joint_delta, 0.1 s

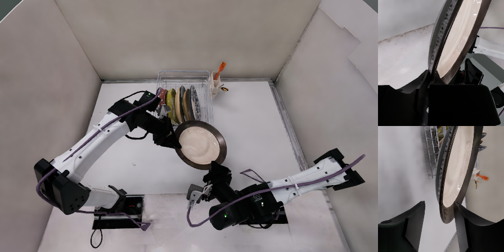R joints 107 60 48 -46 62 -12, 93 -82 221, 78 49 -39, 52 -14 84, 43. L joints -35 83 79 -62 34 -51, 180 42 244, -3 -66 -75, 17 -75 64, 6. Camera -105 8 852, 52 -2 -86, -3 -100 0

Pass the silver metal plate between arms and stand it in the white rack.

R444484470631442386490 L499503500500496497494
